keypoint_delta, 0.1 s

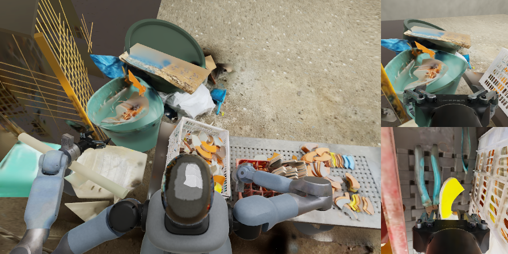R 228 1406 492, -33 91 25, -94 -34 2, 43. L -436 1015 587, 34 56 76, 92 0 -40, 103. Camera 1447, 2 85 53, 100 -2 0

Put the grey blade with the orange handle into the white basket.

R518462508492500497486491500
